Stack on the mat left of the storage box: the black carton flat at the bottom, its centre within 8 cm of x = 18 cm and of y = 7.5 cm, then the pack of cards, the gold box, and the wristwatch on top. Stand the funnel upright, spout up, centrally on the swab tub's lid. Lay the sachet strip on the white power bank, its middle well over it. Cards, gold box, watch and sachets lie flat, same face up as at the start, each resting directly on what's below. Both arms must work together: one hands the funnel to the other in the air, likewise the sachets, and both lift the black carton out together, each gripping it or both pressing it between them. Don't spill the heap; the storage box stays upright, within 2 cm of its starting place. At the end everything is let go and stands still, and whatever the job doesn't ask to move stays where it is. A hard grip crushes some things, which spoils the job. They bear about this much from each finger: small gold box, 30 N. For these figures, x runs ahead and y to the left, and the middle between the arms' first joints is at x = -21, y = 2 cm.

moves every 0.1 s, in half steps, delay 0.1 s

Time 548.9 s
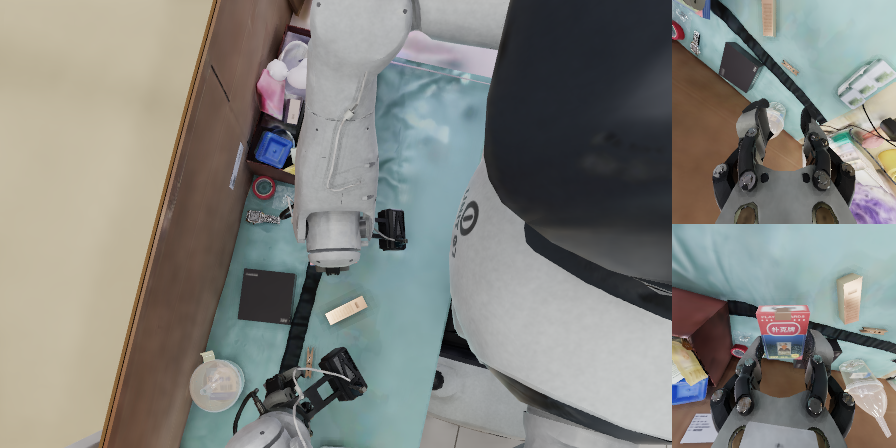C581 R496767284498600506505506400056e508643331 L486745224508597524548517414040e507634148

R451500464500510500500
R437498453499512502500
R462500467498508501500
R460502467498508501500
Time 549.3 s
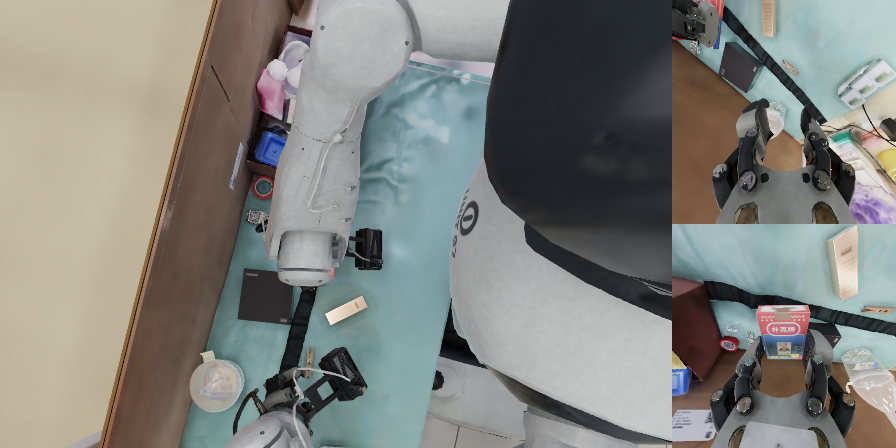C581 R486767278498600506499506400056e507645325 L486745224508597524548517414040e507634148

R452502461499510498500
R443500457500510500500
R459502472501508502500
R467506478
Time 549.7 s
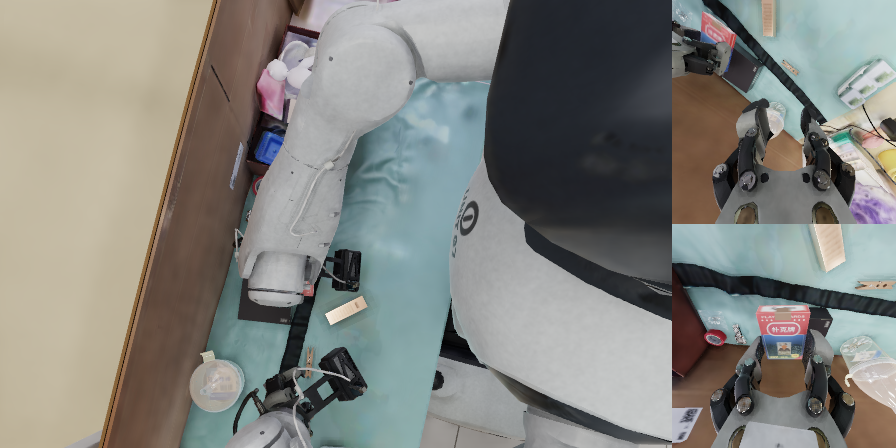C581 R476767270498600506492505400056e508650317 L486745224508597524548517414040e507634148

R471510479
R471508477
R479508483
R481506484e508526490
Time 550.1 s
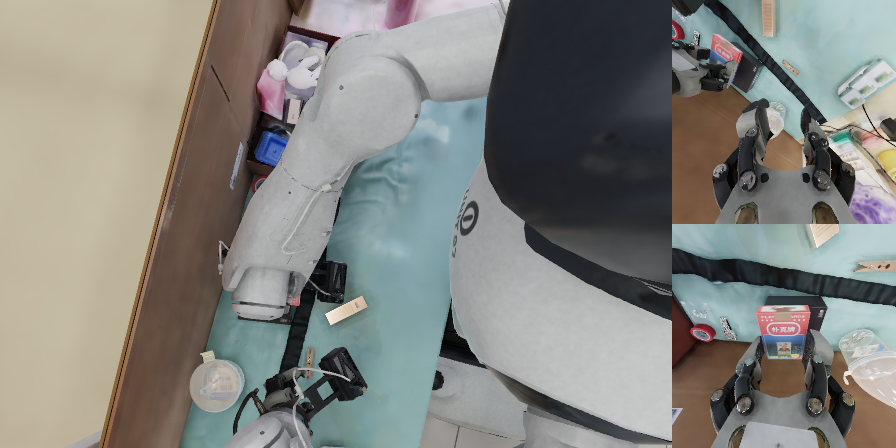C581 R472769267498600506491506401056e509653312 L486745224508597524548517414040e507634148

R486504487e507526494
R492504486
R493504489
R494502491
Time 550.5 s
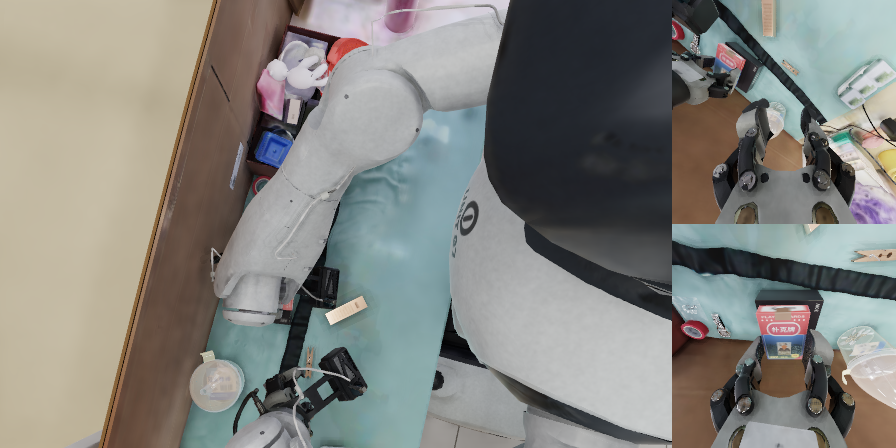C581 R469769265498600506491506401056e511657309 L486745224508597524548517414040e507634148

R492502494
R492502492
R494502491
R497502495e504514501
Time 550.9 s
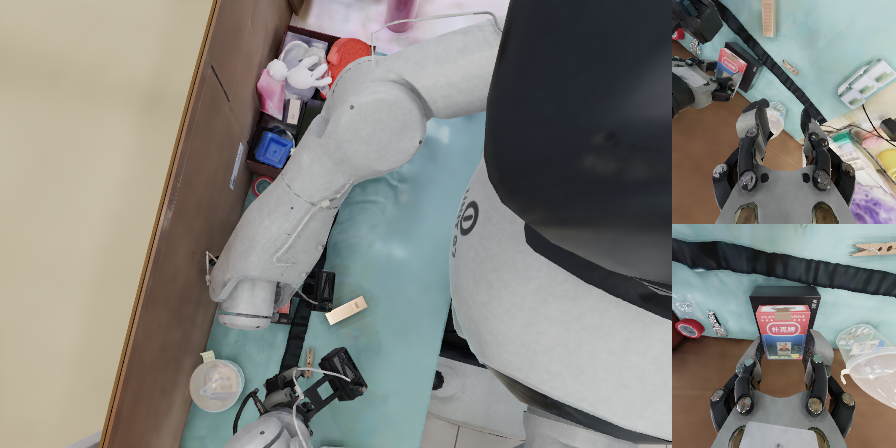C581 R467770264498600506491506401056e511658307 L486745224508597524548517414040e507634148

Re502512506
R503500497
hold
hold
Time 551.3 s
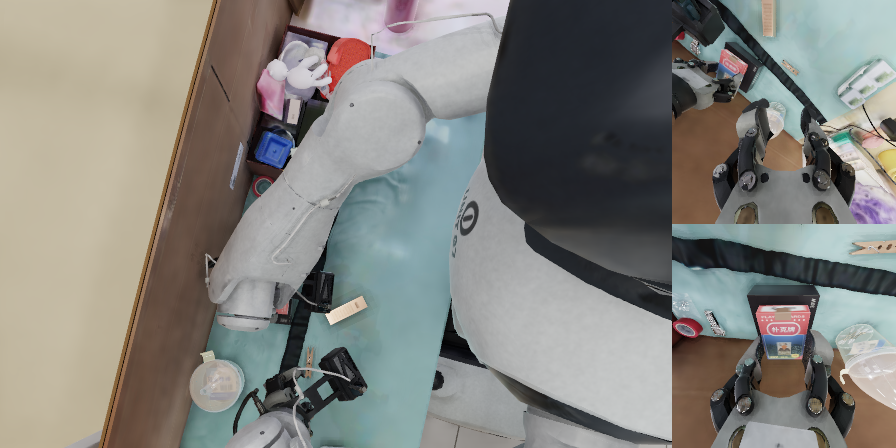C581 R467770264498600506491506401056e512660307 L486745224508597524548517414040e507634148

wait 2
R496512501499504498500
R493524504
R495528503
R500524500500502500500
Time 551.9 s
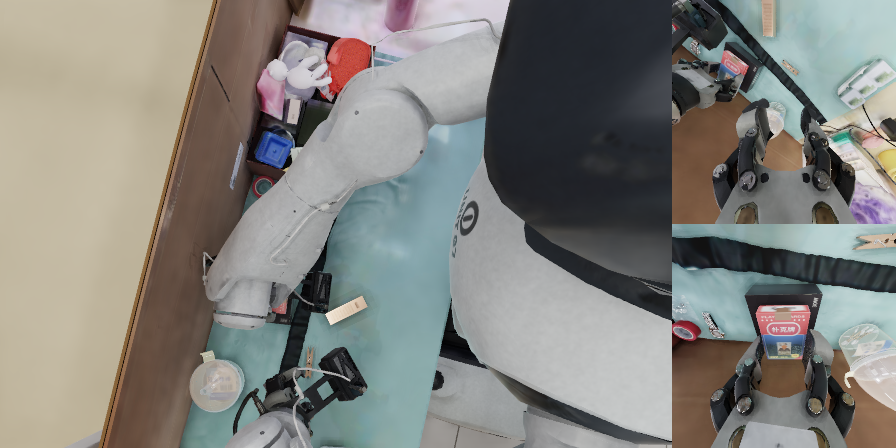C581 R466773264499600506490505401056e513663306 L486745224508597524548517414040e507634148

R501514498
R501506498
R499502498500500500528
R500500500500500500528
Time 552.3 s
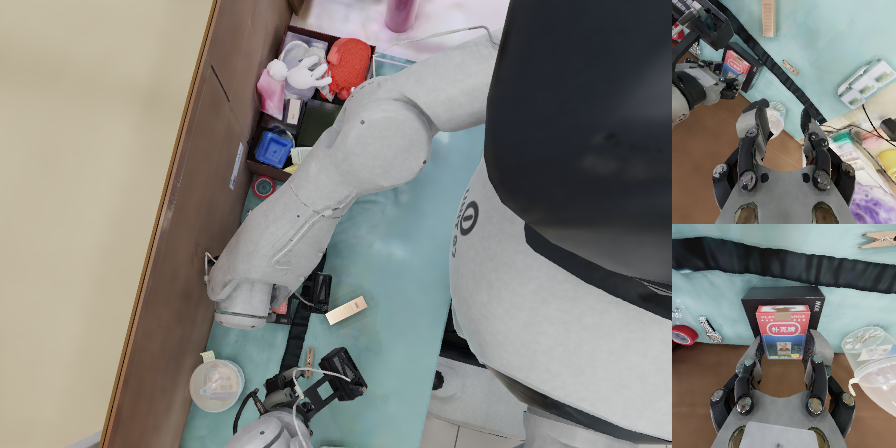C581 R466775264499600506488505401060e514665305 L486745224508597524548517414040e507634148

R502500499500498500520
R502500499500498500505
hold
hold
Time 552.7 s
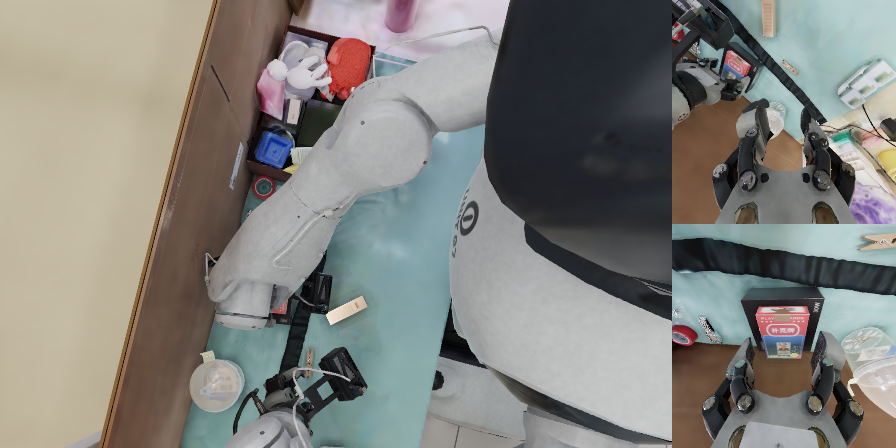C581 R466775264499600505489505401083e514665305 L486745224508597524548517414040e507634148

hold
R500482500
R500464500
R521452494499488502500e474456550
R543452490497476505500e474450563
R567472480495468503500
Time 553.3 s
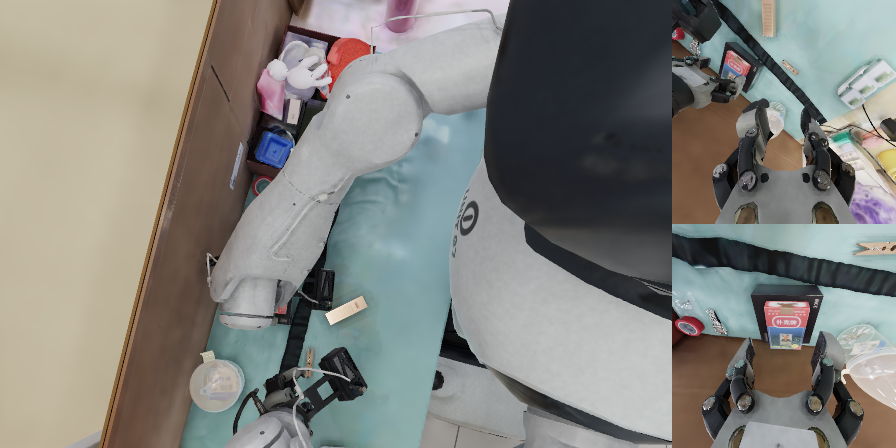C581 R468769264497600506495506400083e511659310 L486745224508597524548517414040e507634148

R571494481495464505500
R549502489497478503500
R547504491499478502500
R557504489497470505500
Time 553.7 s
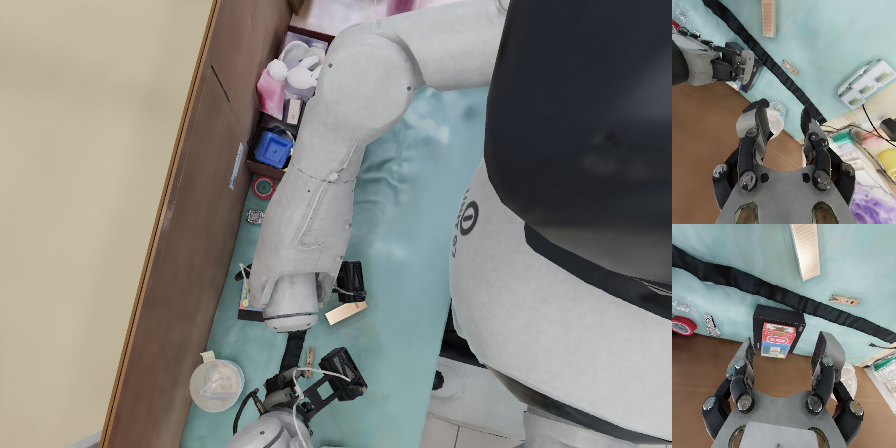C581 R479767261493600502515503401083e509654317 L486745224508597524548517414040e507634148

R549504491499478502500
R546506494499480502500
R551510490499474504500
R555510489499476502500
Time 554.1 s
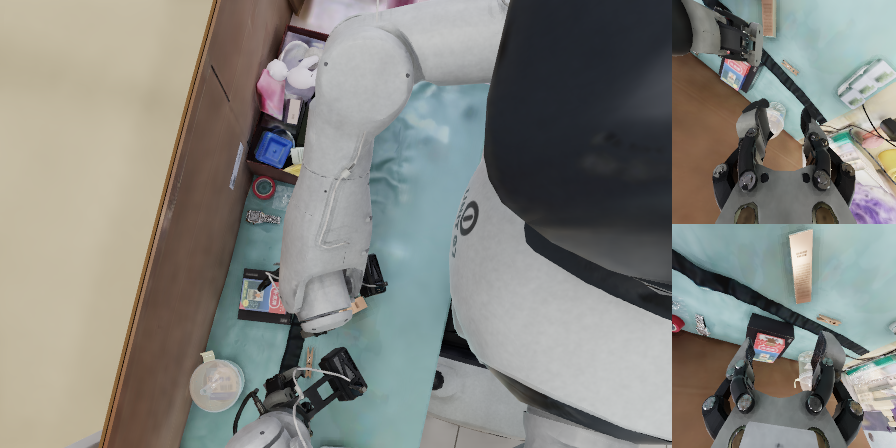C581 R488768259489599499531503405083e508653318 L486745224508597524548517414040e507634148

R543512490499486502494e503516505
R536516494501494502494e503524505
R537518492499496498488
R530514490499496498488
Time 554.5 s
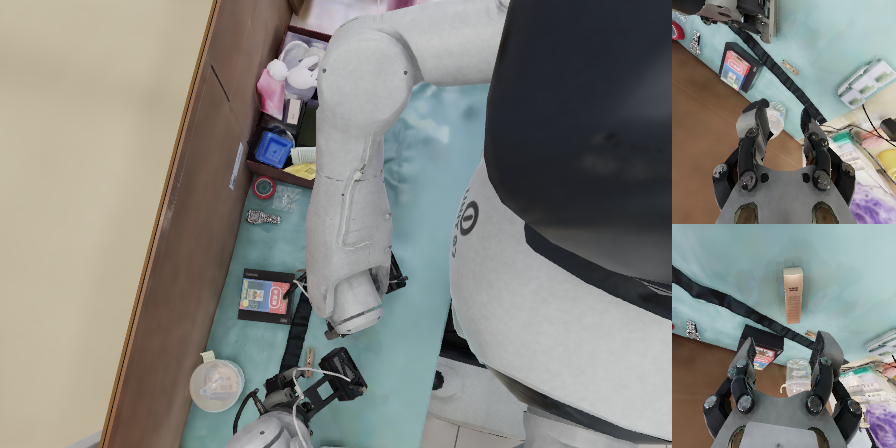C581 R496771258488599498540503408077e509655319 L486745224508597524548517414040e507634148

R523512494500496500488
R521510494500496500488
R518508497500498500488
R514506496500498500488
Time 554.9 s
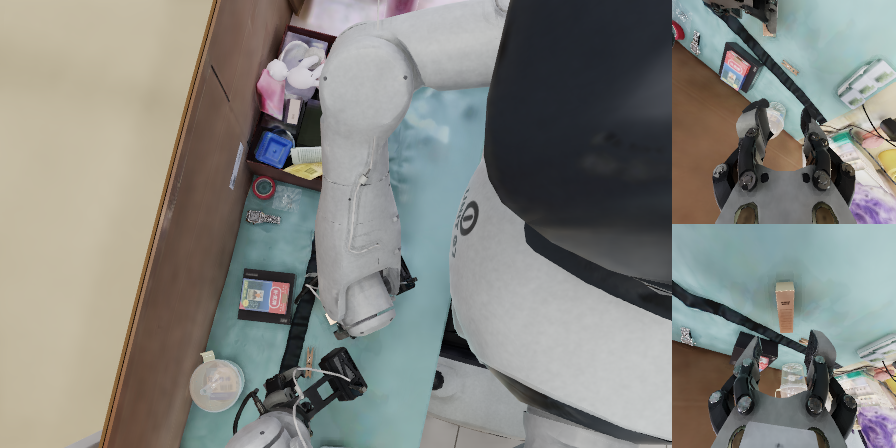C581 R500773256487599497542503409061e509657318 L486745224508597524548517414040e507634148

R514506498499498498488
R512506497500498500488
R514506496500498500492
R512504497
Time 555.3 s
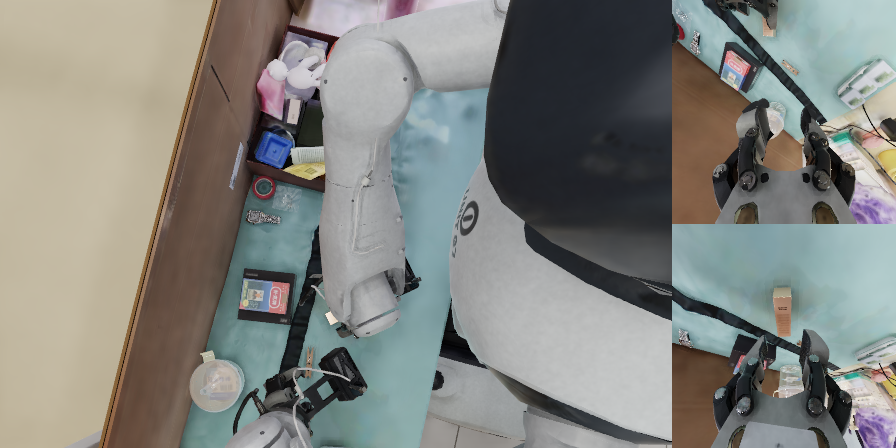C581 R502774256487599497543503410045e510658318 L486745224508597524548517414040e507634148

R508502498
R504502499
R504502499
R504502499
hold
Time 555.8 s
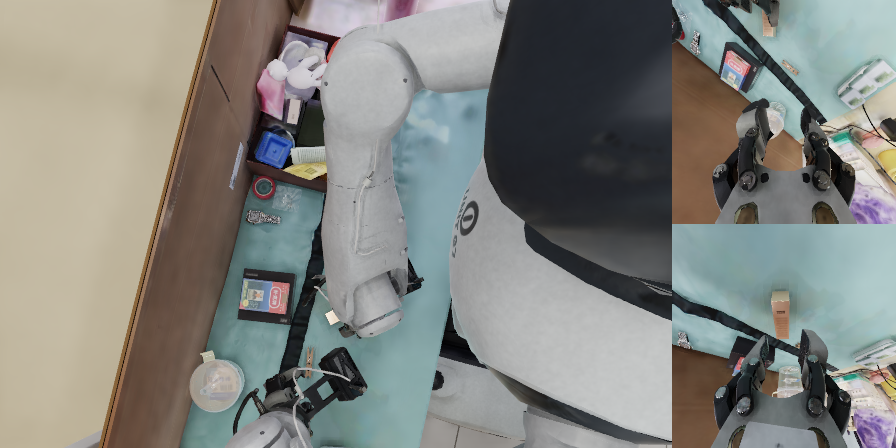C581 R503774256488599497543503410043e510659317 L486745224508597524548517414040e507634148

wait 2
R499510502508500490500
R498522507515500479500
R490534503509500489500
R490542503
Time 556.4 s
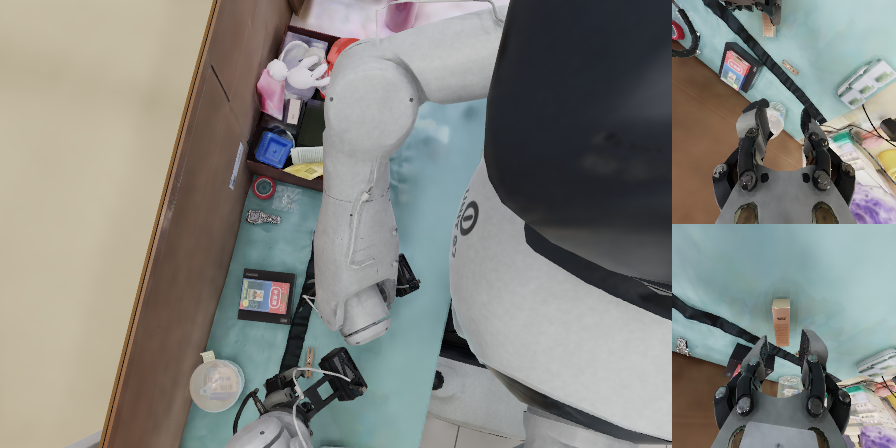C581 R503777256496600503544504410043e511660313 L486745224508597524548517414040e507634148

R501540502e513544501
R500532500e514542505
R504518499
R502506499
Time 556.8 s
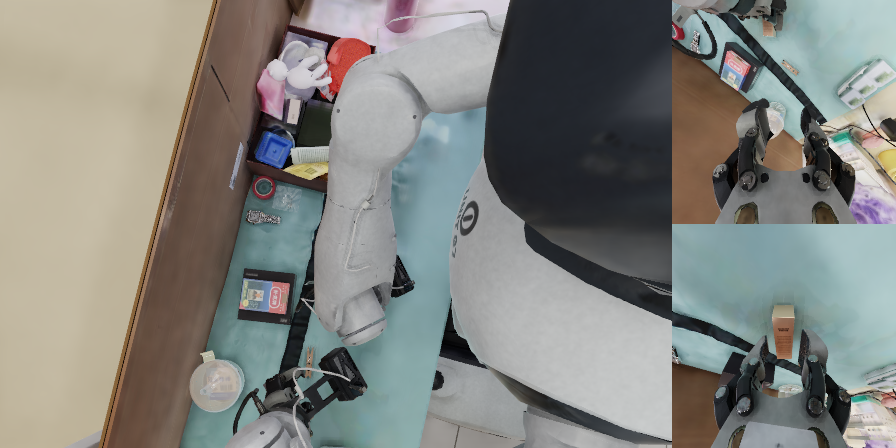C581 R503784257496600504545505411043e513666312 L486745224508597524548517414040e507634148

R500500500499502498494
R498500501499502498494
R498500501500500500488
R500500500500500500488
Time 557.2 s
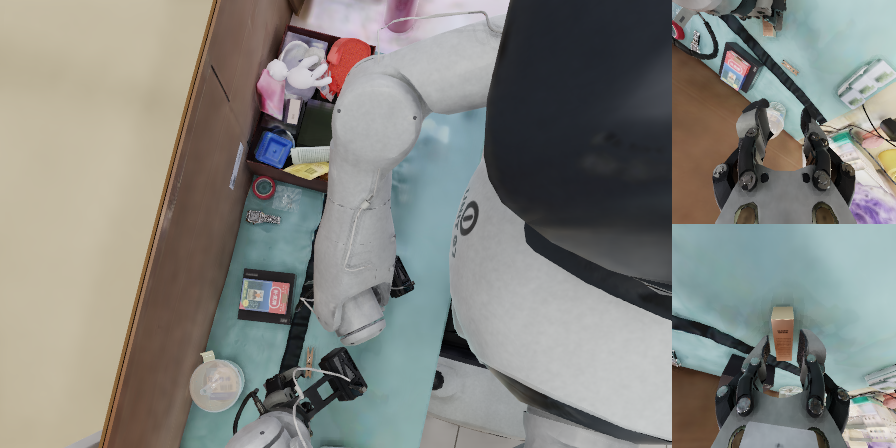C581 R503784257496600504544505410037e513666312 L486745224508597524548517414040e507634148

R500500500500500500488
R500500500500500500488
R500500500500500500490
R500500500500500500492
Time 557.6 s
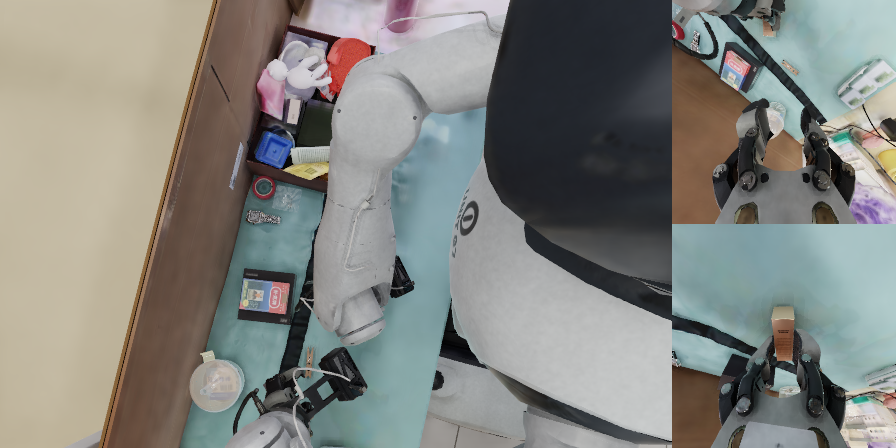C581 R503784257496600504544505410025e513666312 L486745224508597524548517414040e507634148

R500500500500500500494
R500500500500500500494
R500484500500500500504
R500466500
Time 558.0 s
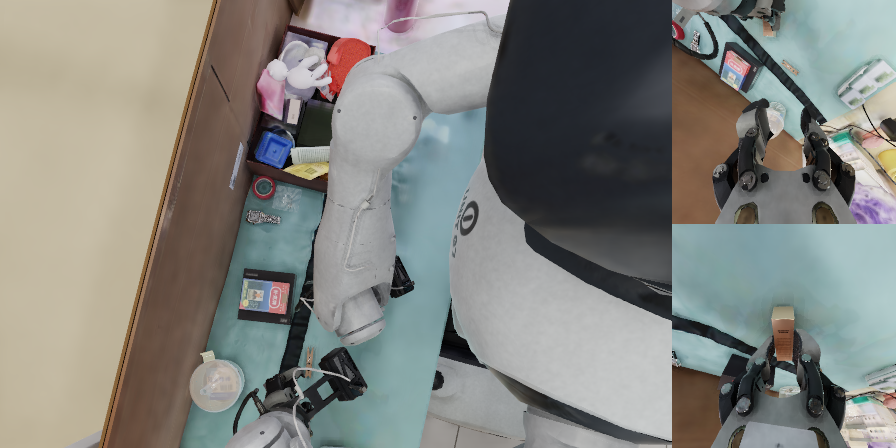C581 R503784257496600504544505410025e513666312 L486745224508597524548517414040e507634148

R498440499
R496426499
R492418500
R490418501500502500500e487454528
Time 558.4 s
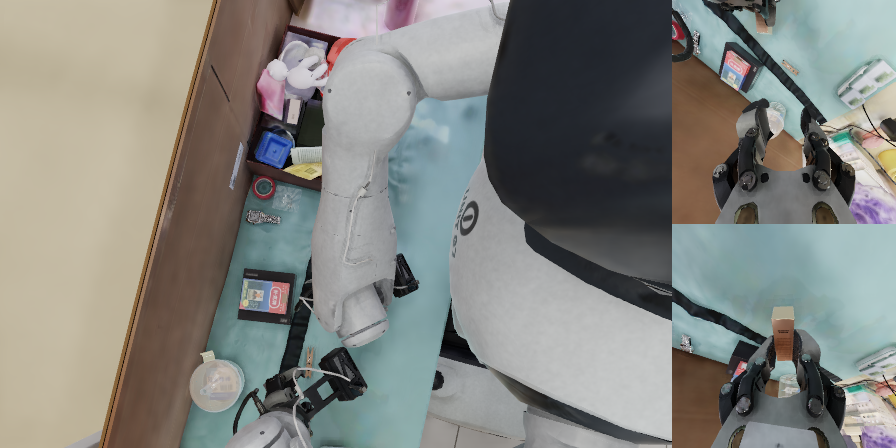C581 R503773257497600504544505410025e510659316 L486745224508597524548517414040e507634148

R466436505500516500500e491470527
R446452506498528501500
R431476513501534502500
R427490514501536502500
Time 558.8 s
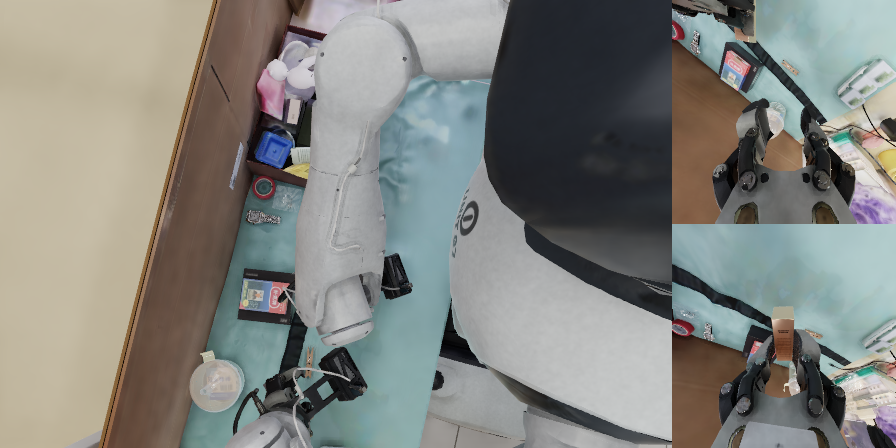C581 R497761258498600504532505405025e508653320 L486745224508597524548517414040e507634148

R431498513500536500500
R431500513500536500500e500502492
R431502513500536500500e500500485
R431500513501530502500
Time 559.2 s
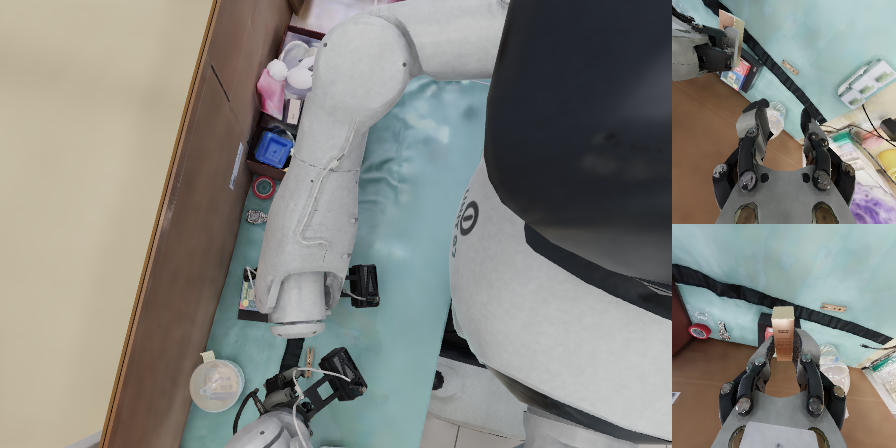C581 R484761261499600505507505400025e509655321 L486745224508597524548517414040e507634148

R453500511501520502500
R469506506500510500500
R471508502500506500500
R469508506
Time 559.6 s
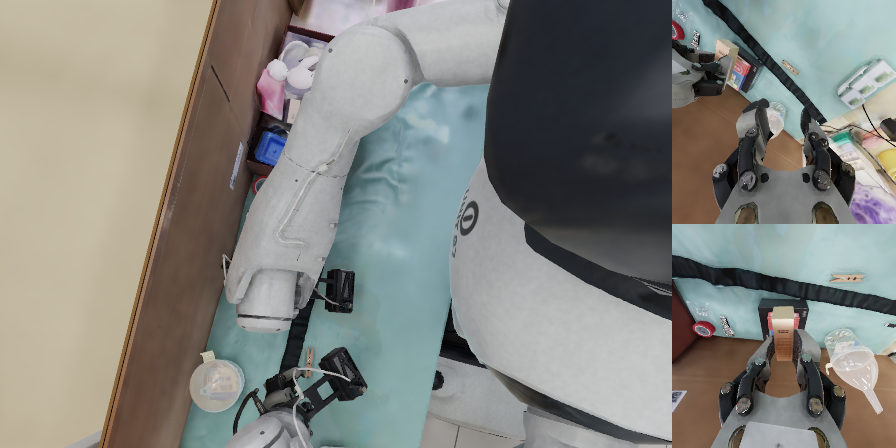C581 R475761263499600505494505400025e509655318 L486745224508597524548517414040e507634148

R474508505500504500500
R479508506e501496481
R483506505e502494483
R485502504502502501500
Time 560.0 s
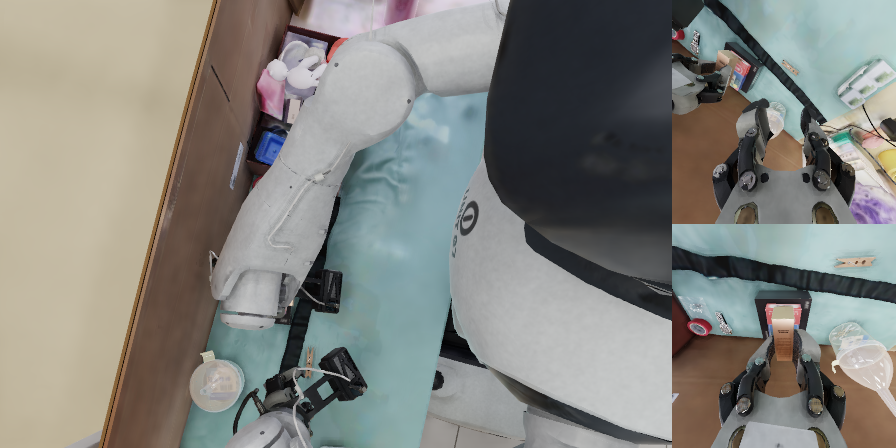C581 R470763263500600505492505400025e509656315 L486745224508597524548517414040e507634148

R485500504
R490502503
R490504503
R490504501
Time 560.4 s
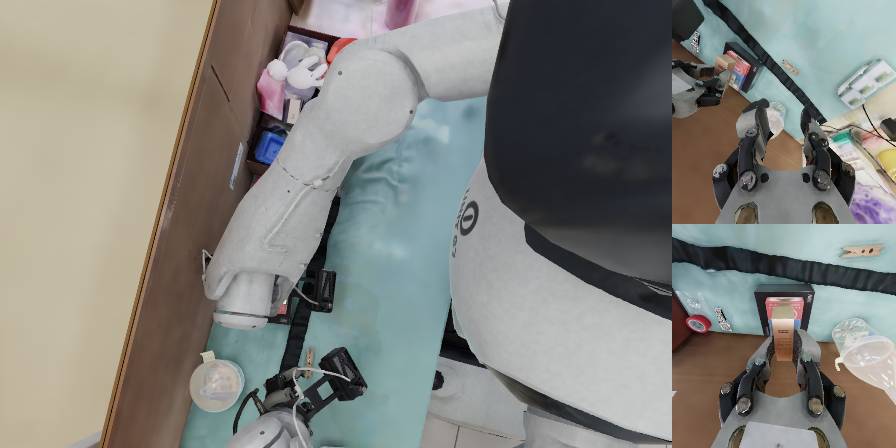C581 R468763264499600505490505401025e510656313 L486745224508597524548517414040e507634148

R494502500500502500500
hold
hold
hold
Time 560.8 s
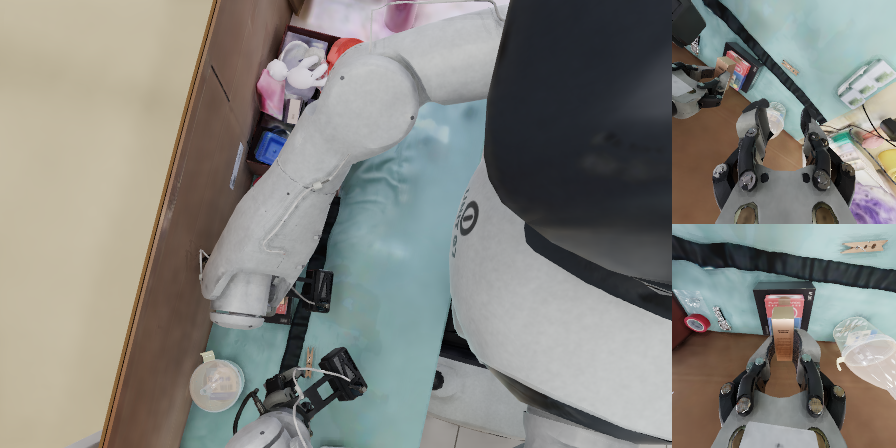C581 R467764264500600505490505401025e510657311 L486745224508597524548517414040e507634148

hold
R496512501
R494524502502504499500
R498526501
R500522500
R500512500
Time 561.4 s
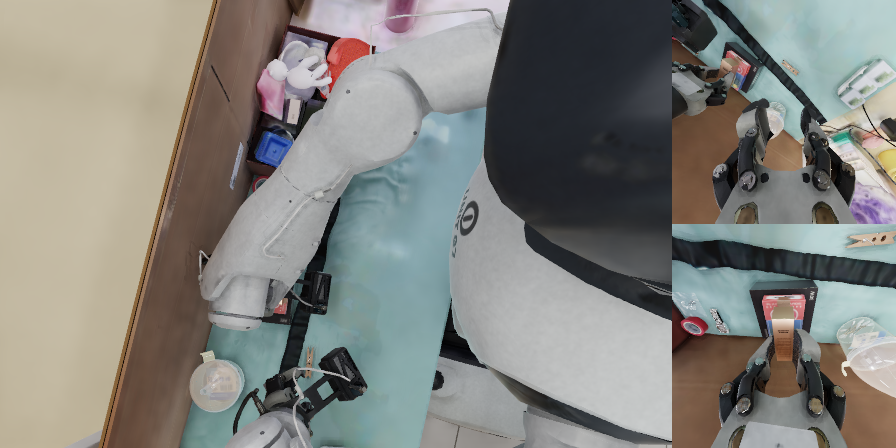C581 R466767264500600506488506401025e511660309 L486745224508597524548517414040e507634148

R501504502
R502500499500500500528
R502500499500500500528
R500500500500500500520
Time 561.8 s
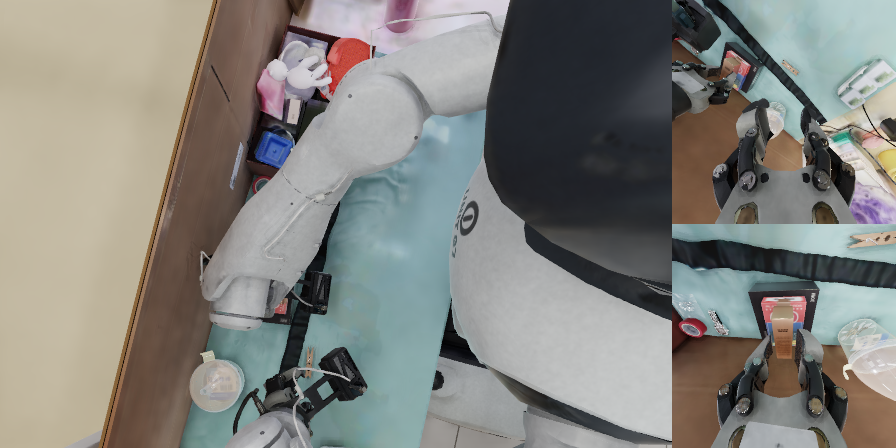C581 R466768264500600506488506401039e512661309 L486745224508597524548517414040e507634148

R500500500500500500505
hold
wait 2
R500482500
R500466500
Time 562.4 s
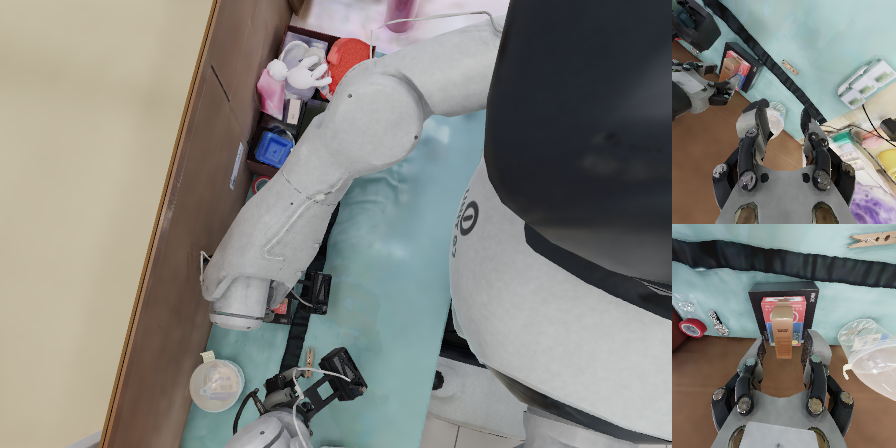C581 R467768264500600506488506401051e511659311 L486745224508597524548517414040e507634148

R492452525502500508500
R490450548502500514500
R491470567503502518500
R492494569503502518500
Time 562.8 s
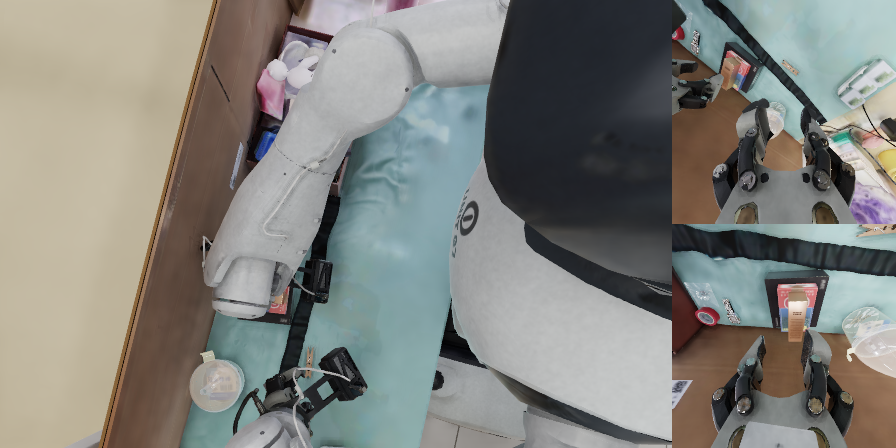C581 R465760271493599508487507401051e509654320 L486745224508597524548517414040e507634148

R498506563504502515500
R495508566504502515500
R495508566502500516500e503482549
R495510566502502516500e502476539
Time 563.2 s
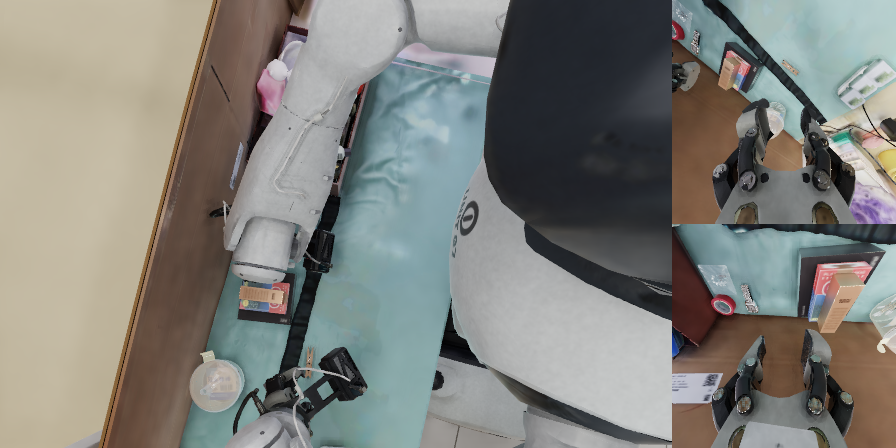C581 R463761284481598510484507401051e509653333 L486745224508597524548517414040e507634148

R494522564506500513494
R495536557503500510494
R497540551502502508488
R502526531501502504491e499498498
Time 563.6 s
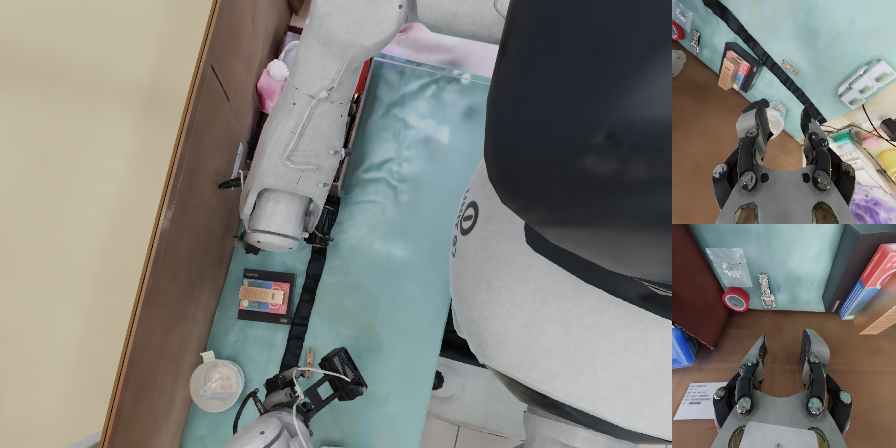C581 R461766296472595512483507402046e509651339 L486745224508597524548517414040e507634148

R502526516500500500495e496496486
R494524516
R497528519
R501524512
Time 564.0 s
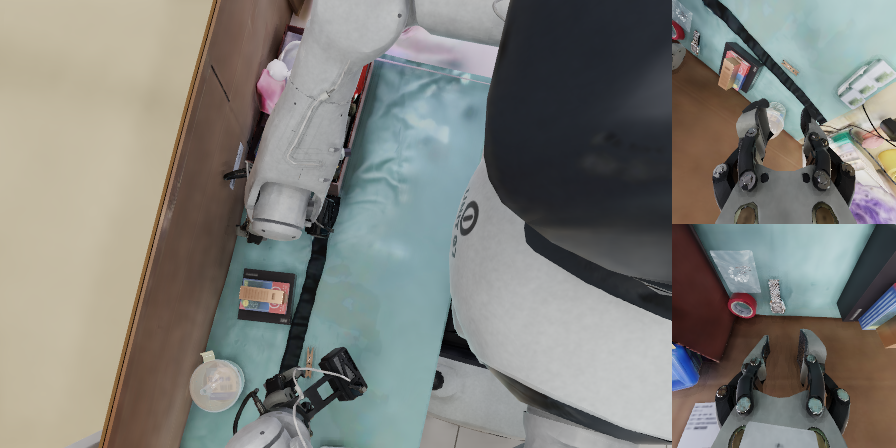C581 R461771300471595512482507402039e510653338 L486745224508597524548517414040e507634148

R501520510
R500516508e498500486
R502514506e496498485
R496508507
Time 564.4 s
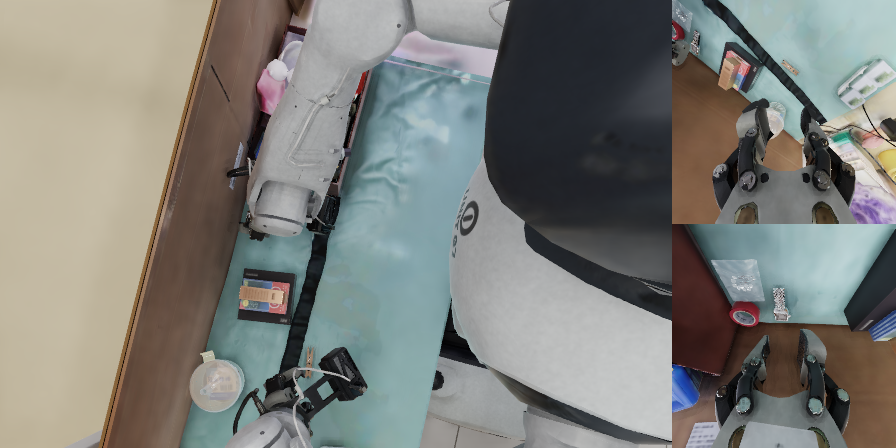C581 R462775302472595512482507402039e510654338 L486745224508597524548517414040e507634148

R494506508
R497510505
R501512504
R501508502
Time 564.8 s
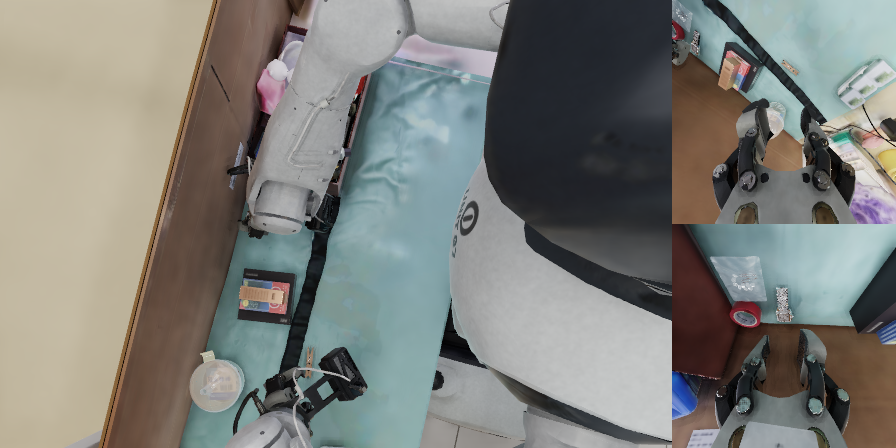C581 R461776303471595512482507402039e510655337 L486745224508597524548517414040e507634148

hold
hold
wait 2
R502512499
R502522499502498499500
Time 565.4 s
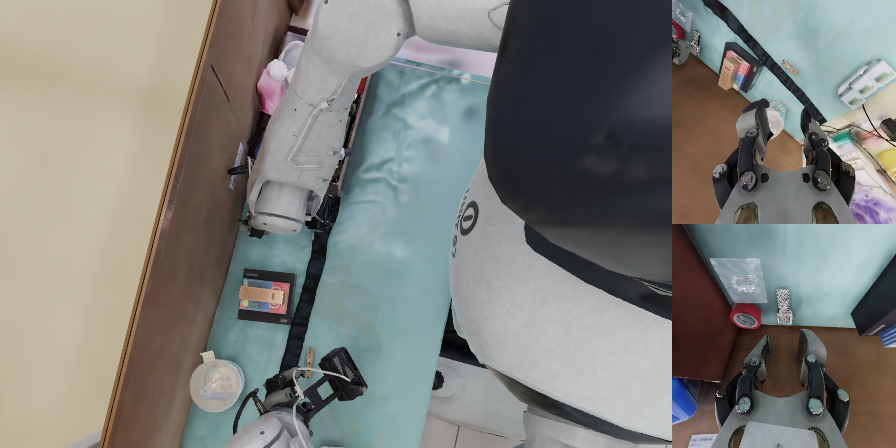C581 R461778303471595512482507402039e510656336 L486745224508597524548517414040e507634148

R504536501501498498500
R504542499499498496500
R504540501
R502532501
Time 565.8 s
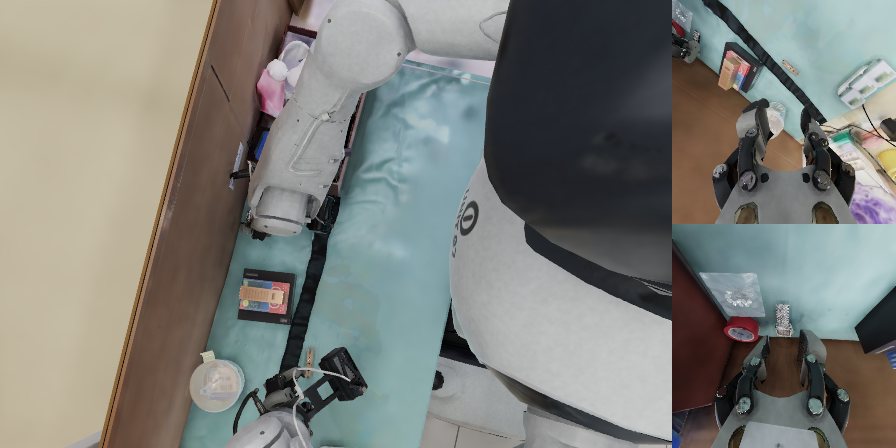C581 R461784303472595512484508402039e511660334 L486745224508597524548517414040e507634148

R502518499
R500506500
R500500500502500499494
R500500500502500499494
